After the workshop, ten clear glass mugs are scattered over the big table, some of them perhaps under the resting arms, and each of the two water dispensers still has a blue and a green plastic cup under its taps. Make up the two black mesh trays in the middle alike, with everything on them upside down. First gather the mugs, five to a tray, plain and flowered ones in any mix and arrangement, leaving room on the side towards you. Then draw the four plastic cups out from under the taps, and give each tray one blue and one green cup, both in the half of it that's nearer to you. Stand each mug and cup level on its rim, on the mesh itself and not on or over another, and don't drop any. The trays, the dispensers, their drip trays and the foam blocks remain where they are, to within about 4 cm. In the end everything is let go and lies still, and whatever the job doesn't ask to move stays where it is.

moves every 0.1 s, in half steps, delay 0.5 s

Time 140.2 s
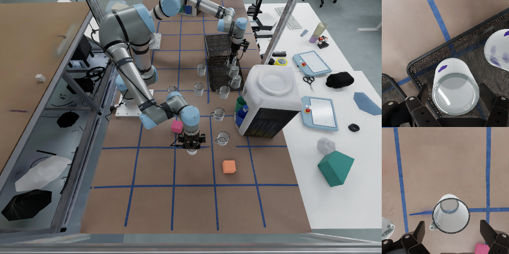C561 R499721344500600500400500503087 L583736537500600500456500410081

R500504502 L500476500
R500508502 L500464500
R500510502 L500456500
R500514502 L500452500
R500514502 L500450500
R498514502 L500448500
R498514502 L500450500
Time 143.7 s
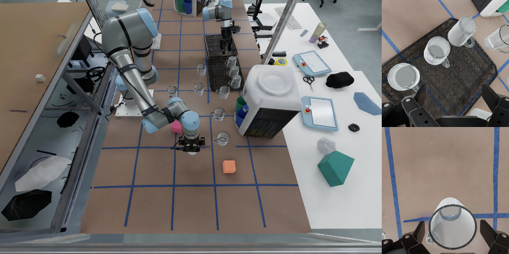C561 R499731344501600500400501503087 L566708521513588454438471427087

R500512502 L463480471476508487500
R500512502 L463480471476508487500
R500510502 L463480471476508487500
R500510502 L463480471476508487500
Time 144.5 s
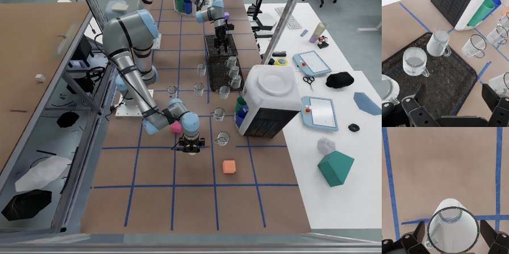C561 R499734344501600500400501503087 L557703514517575436429465439087

R498508502 L463480471476506485500
R498508502 L463480471476506485500
R500508502 L461480471476506485500
R500508502 L461482471476506485500
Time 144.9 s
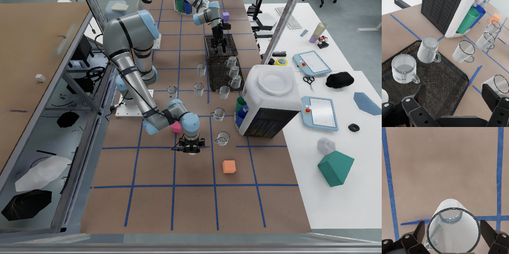C561 R499735344501600500400501503087 L553700510520567429425463445087

R500508502 L461484471476506485500
R498508502500500502460 L461486471476506487500
R498508502500500502460 L461486471476506487500
R498506502500500502460 L461486471476506485500
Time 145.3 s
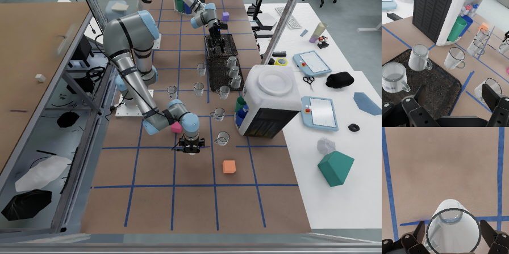C561 R499735344501600500400501503087 L549697507522558422421463451087

R498504502 L461484471476506485500
R500504502500500500460 L461484471478506484500
R500490502500500500460 L461482471478506484500
R500478502500500500460 L463480471478504484500
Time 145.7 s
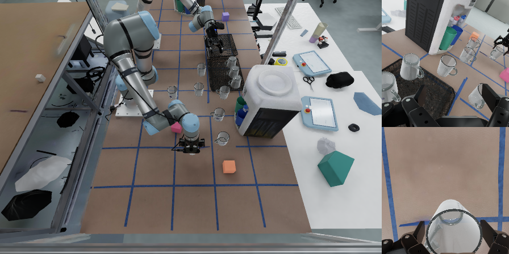C561 R499736344500600500400500503087 L545694504524548416417464456087

R498466502502500500460 L463478471476504485500
R500456502 L465478473476504485500
R500450500 L465476475476504485500
R500448498 L465474475476504483500
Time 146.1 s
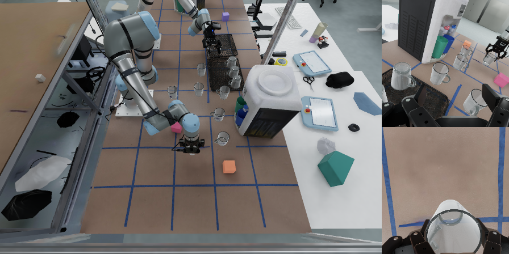C561 R499736344500600500400500503073 L541692500525538411414466462087

R500448498 L467472475476502483500
R500448498 L469470477478502482500
R500446498 L469468477478502482500
R500446498 L469468477478502482500
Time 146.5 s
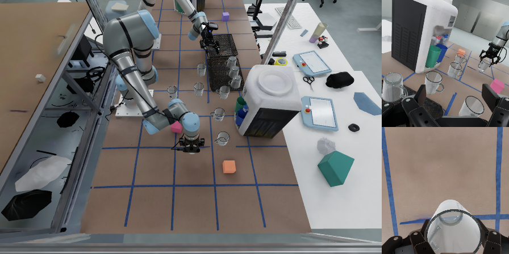C561 R499734344500600500400500503073 L537688497526527407411469466087

R500446498 L469468477478502482500
R500446498 L471468477478502484500
R500458496 L478478482482502488500
R500470496 L484486488488502492500
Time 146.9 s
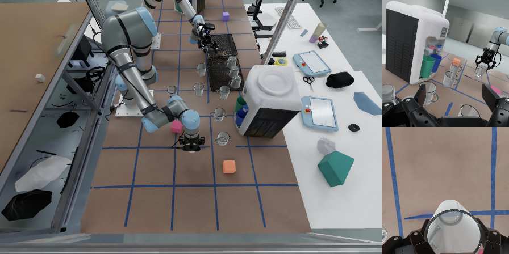C561 R499728344500600501400500503073 L533685494526516405409472470087

R500480496 L490494492492500496500
R500488498 L494500494
R500492498 L496502496
R500494498 L498504498
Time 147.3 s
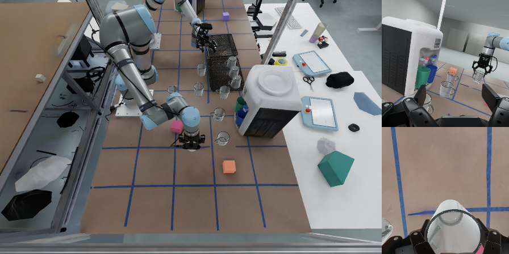C561 R499722344500600501400500503073 L530680492527505404407476473087

R500496498 L500504498
L500504498
hold
hold
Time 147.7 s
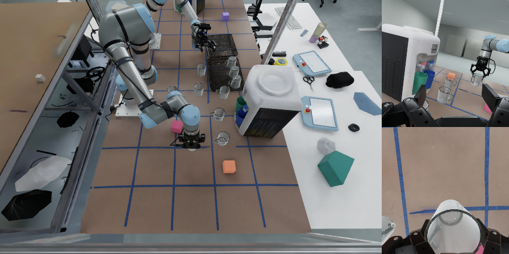C561 R499720344500600501400500503073 L528678491527500404406478474087

hold
hold
R504504506
R510506520506504502490
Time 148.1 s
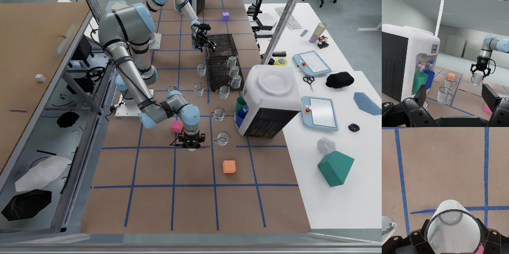C561 R499719344500600501400500503073 L528679490527499404406477474087

R519512542514508502490
R532516571524512503490
R542520601534518507490
R551520631544522511490
R557518661552528515490
R560512687559534523490
R561502711565540531490
R559490729569546539490
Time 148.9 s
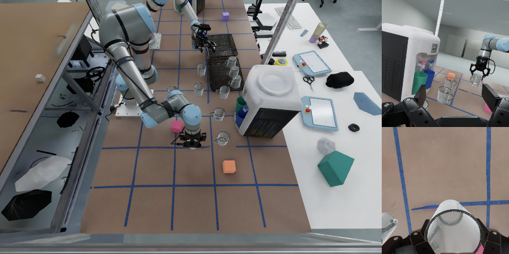C561 R501720348500600505400499506073 L528679490527500404406477474087

R555474745571550550490
R552456755571552560490
R548438759572552570490
R534448697553540559490
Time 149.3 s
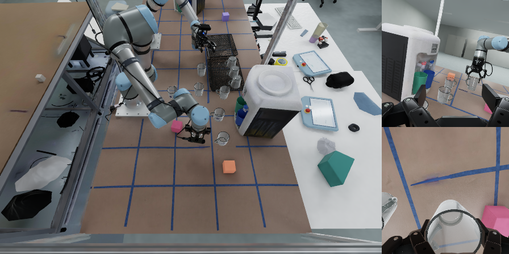C561 R508722366496597526402492516073 L528679490527500404406477474087

R532436695551540567490
R530424695550540575490
R532408707550542587490
R535394715548544599490
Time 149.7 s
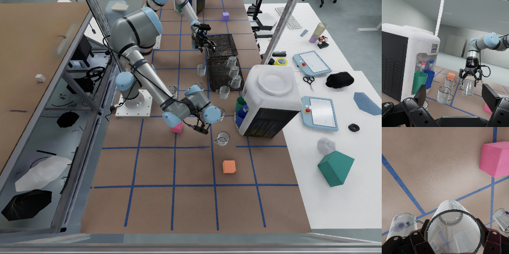C561 R515720394487583554410467529073 L528679490527500404406477474087

R537386713544542607490
R540384703540538611490
R542386689534534613490
R542392671528528611490
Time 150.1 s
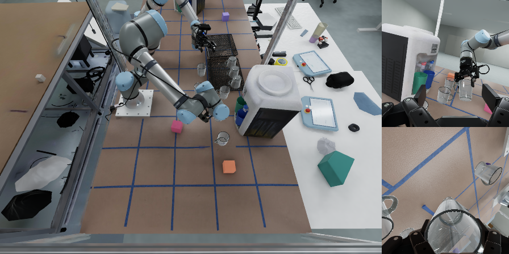C561 R519712419479563575429437532073 L528679490527500404406477474087

R541402653524524606490
R541412635518520598490
R537426617514516588490
R534438599512512576490
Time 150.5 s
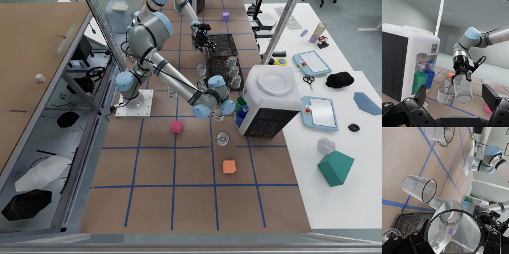C561 R523699445472536589467409527073 L528679490527500404406477474087

R528452577507508562490
R519466556505506546490
R513480536503502530490
R506490522502502518490
